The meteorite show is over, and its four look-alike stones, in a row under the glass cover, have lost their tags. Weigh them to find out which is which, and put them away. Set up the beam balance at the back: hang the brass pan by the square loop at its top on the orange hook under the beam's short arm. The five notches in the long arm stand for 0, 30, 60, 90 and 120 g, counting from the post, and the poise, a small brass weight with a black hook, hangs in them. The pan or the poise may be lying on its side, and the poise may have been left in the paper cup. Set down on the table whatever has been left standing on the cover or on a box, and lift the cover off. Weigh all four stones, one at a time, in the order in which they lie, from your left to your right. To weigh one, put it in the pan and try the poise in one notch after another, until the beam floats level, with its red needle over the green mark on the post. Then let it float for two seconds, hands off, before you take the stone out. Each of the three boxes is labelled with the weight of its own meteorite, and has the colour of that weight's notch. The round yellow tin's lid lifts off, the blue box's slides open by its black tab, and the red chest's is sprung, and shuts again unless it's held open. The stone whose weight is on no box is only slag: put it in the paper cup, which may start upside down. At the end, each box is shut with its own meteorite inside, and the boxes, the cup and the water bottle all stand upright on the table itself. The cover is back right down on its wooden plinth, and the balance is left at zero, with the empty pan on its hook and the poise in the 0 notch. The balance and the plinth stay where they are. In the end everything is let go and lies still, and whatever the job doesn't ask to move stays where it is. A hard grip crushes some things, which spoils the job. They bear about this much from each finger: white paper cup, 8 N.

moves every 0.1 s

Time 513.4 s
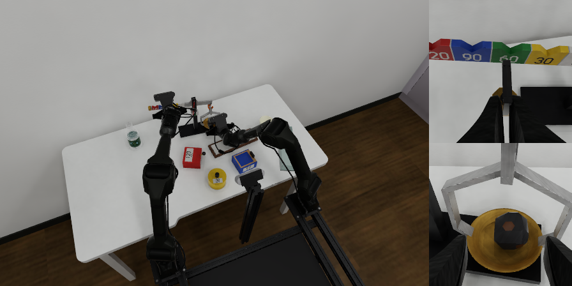C554 R496773480472545585594495533050 L451741462482571568597499526005

L502498499
L502498498
L501497498
L501497498
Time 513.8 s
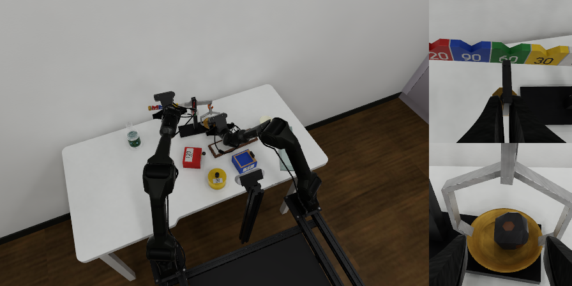C554 R496773480472545585594495533050 L451741462482571568597499526005

L501497499
L501498499
L501498499
hold
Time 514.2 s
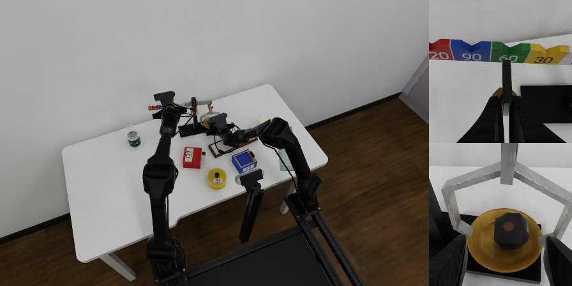C554 R496773480472545585594495533050 L451741462482572568597500525005

hold
L500500505501503498495
L499502510501506497495
L497501515502505497495
L494501518502503498495
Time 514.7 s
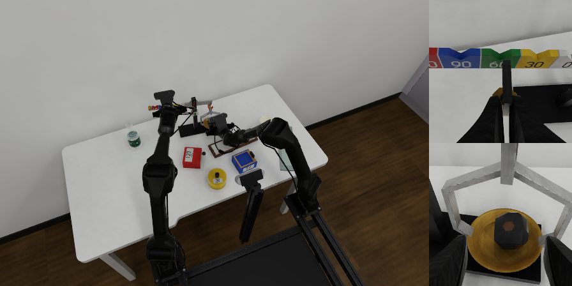C554 R496773480472545585594495533050 L452741465488572568598497520005

L493500519
L493500518
L494501511
L495503505
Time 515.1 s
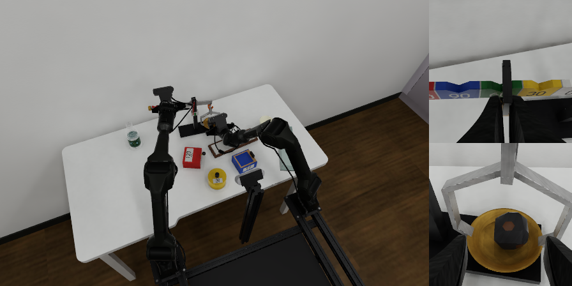C554 R496773480472545585594495533050 L450740470489571570598497519005

L496503501
L496503501
L496505501
L497509501
L497511501
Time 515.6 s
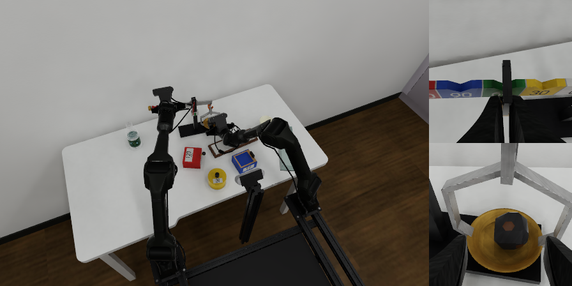C554 R496773480472545585594495533050 L450741470489571569598497519005

L498513502
L499512502
L499512503
L499511502
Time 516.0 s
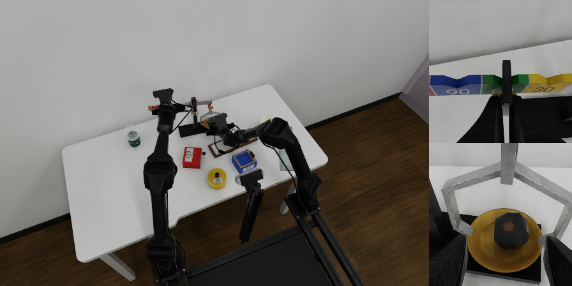C554 R496773480472545585594495533050 L450744470489571569598496519005

L499512501
L500514501
L500513501
L500510501
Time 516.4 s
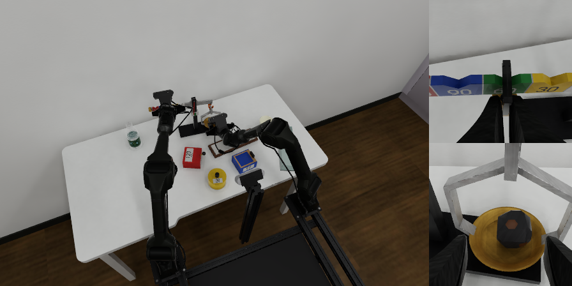C554 R496773480472545585594495533050 L450746470489571570598496520005

L500509501
L500508501
L500508501
L500507500
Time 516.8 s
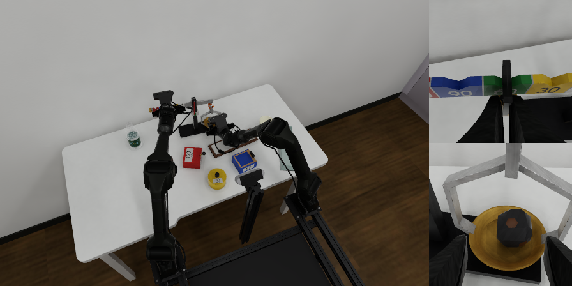C554 R496773480472545585594495533050 L450747470489571570598496520005

L500505500
L500503500
hold
hold
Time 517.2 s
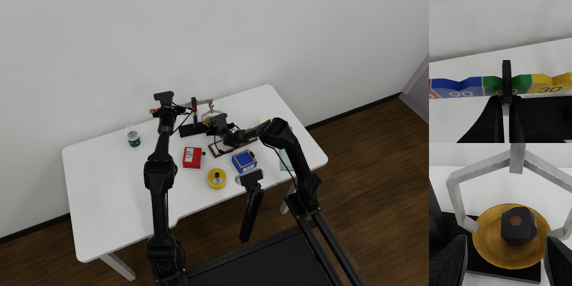C554 R496773480472545585594495533050 L450748470489571570598496520005

hold
hold
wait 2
L500500499500500500521
L500500499500500500521
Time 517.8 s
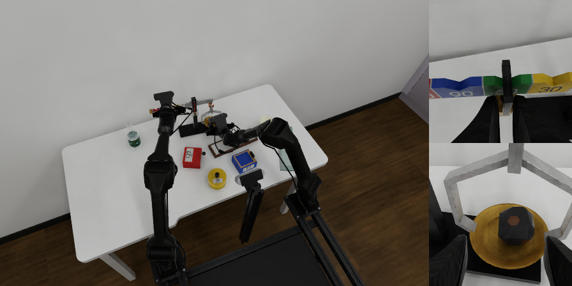C554 R496773480472545585594495533050 L450748470489571569598496520016

L500500500500500500515
hold
L500498500
L500498500
hold
L502489491
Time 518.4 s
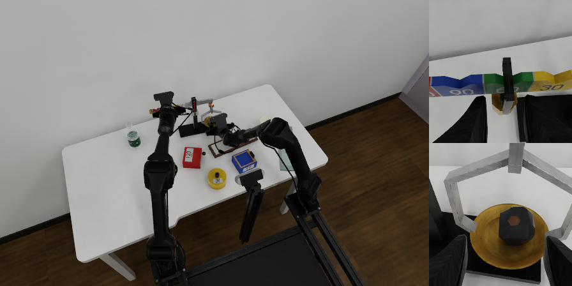C554 R496773480472545585594495533050 L450749470488572569598497520024

L504480481
L518480481503506498515
L532482486506512496515
L544492492509516494508
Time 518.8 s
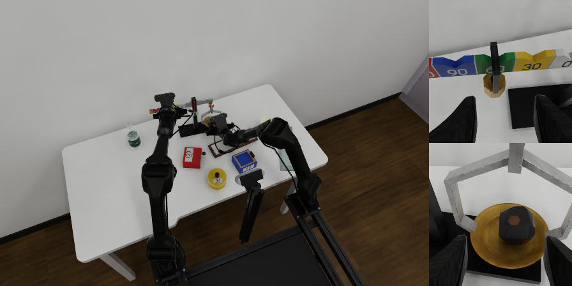C554 R496773480472545585594495533050 L454744464494570571599494514038

L550500494511518492500
L537501496509513494500
L527503494513508496500
L521504491518504497500
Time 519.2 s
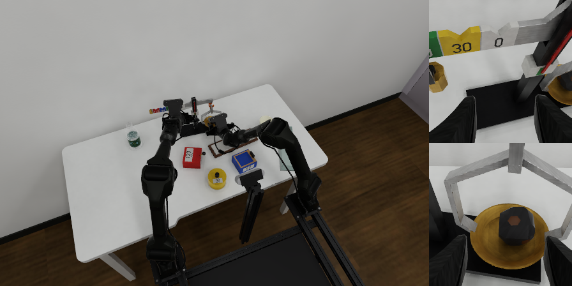C554 R496773480472545585594495533050 L465748462509562578599487499038

L510506489522499500500
L500507489523494502500
L484504493520489505500
L473501497518485508500
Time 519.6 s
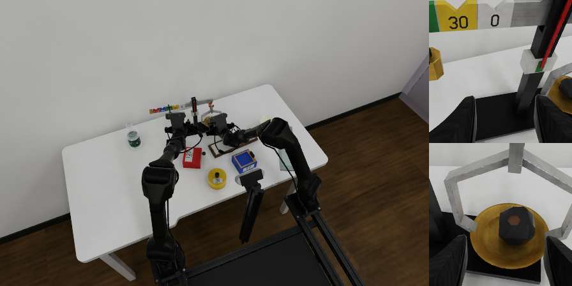C554 R496773480472545585594495533050 L465753459503544590599489502038

L468499504513484509500
L470501508509486508500
L475506508505488506500
L481506507503491505500
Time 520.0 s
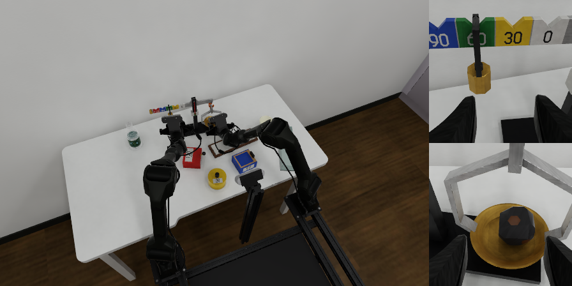C554 R496773480472545585594495533050 L456754461487534593599496516038

L485502509503493503500
L488500510503495502500
L490499510503496502500
L491500509502497502500
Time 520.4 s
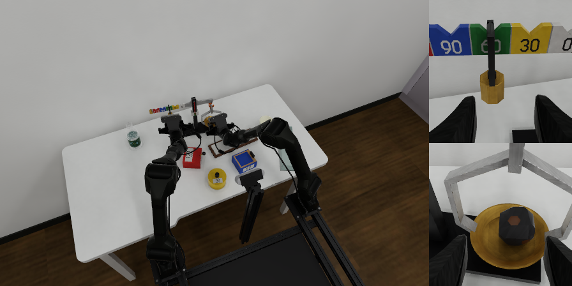C554 R496773480472545585594495533050 L454755464482530594598498520038

L491500509502497501500
L491500508501496501500
L491501508501496501500
L493501506501497501500
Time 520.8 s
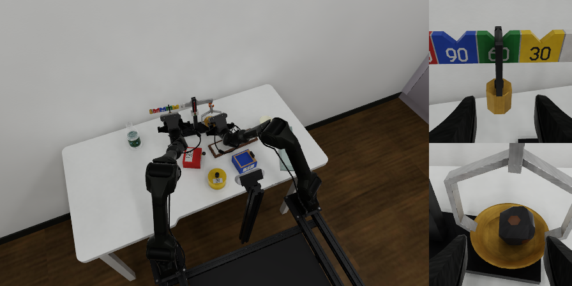C554 R496773480472545585594495533050 L452755467479529593597498523038

L495501503
L496500502
L497500502
L497500501
L497500501
L497500501
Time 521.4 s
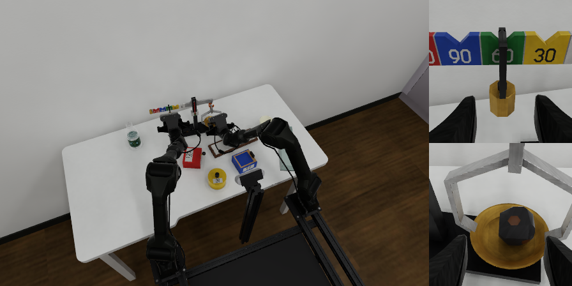C554 R496773480472545585594495533050 L451755467478528593597499524038

L498500501
hold
hold
hold
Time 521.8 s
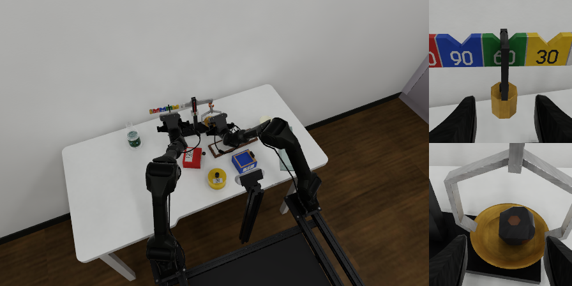C554 R496773480472545585594495533050 L451755468477528593597499524038

hold
hold
hold
hold
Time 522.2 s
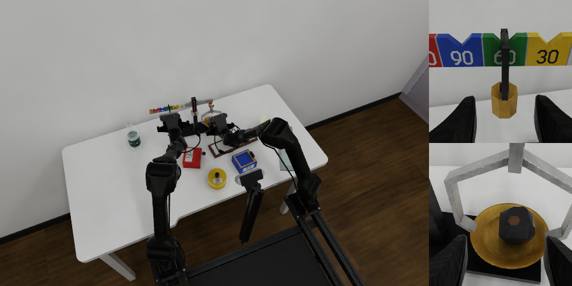C554 R496773480472545585594495533050 L451755468477528593597499524038

hold
hold
hold
hold
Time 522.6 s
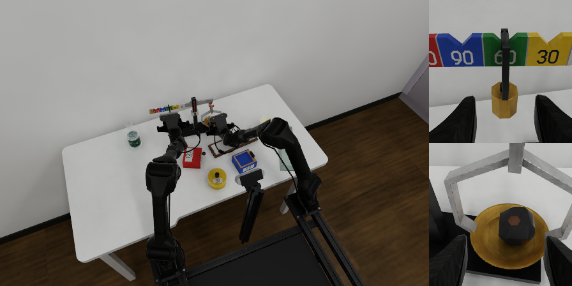C554 R496773480472545585594495533050 L451755468477528593597499524038

hold
hold
hold
hold
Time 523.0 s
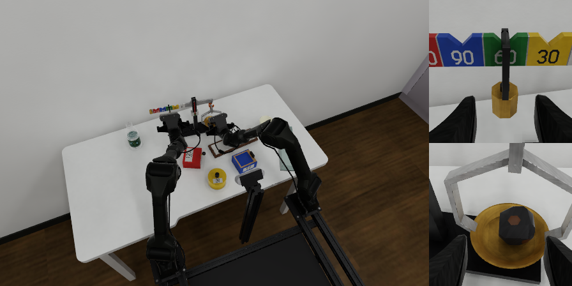C554 R496773480472545585594495533050 L451755468477528593597499524038

hold
hold
hold
R500505510
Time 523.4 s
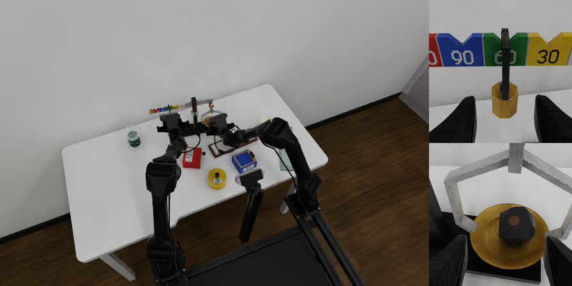C554 R496773480472544585594495533050 L451755468477528593597499524038

R499510518
R499509516
R498511515
R497510514
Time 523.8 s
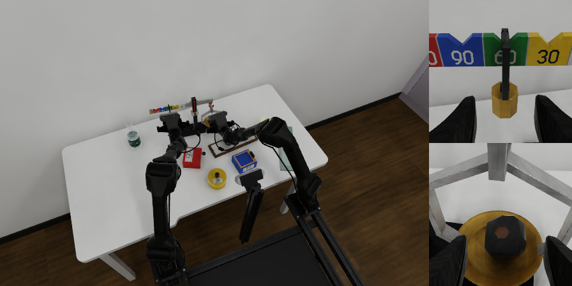C554 R497776486473544586594494532050 L451755468477528593597499524038

R496510514
R496509511
R497508509
R497507508
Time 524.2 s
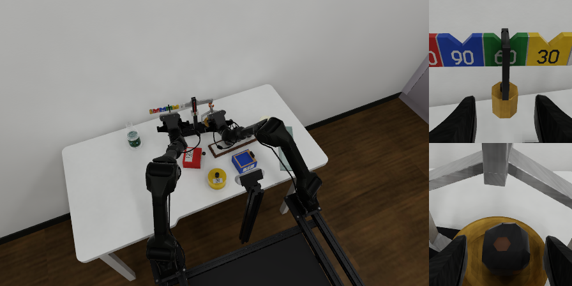C554 R495779490473544586594495533050 L451755468477528593597499524038

R497506507
R496506507
R496506506
R497505505
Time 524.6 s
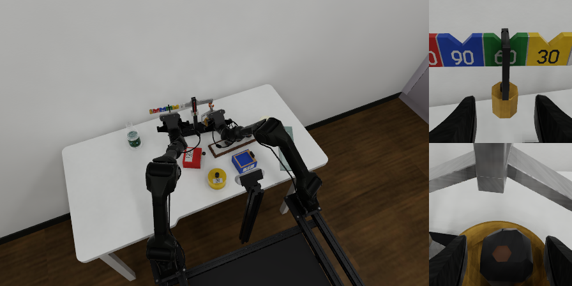C554 R494780492473544585594495533050 L451755468477528593597499524038

R499504503
R499503501
R500502500
R499502499
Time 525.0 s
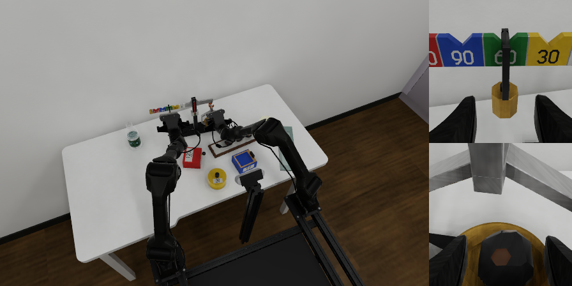C554 R494781493473544585594496533050 L451755468477528593597499524038

R499502499500500500472
R499502499500500500472
R500501500500500500485
R500500500500500500490
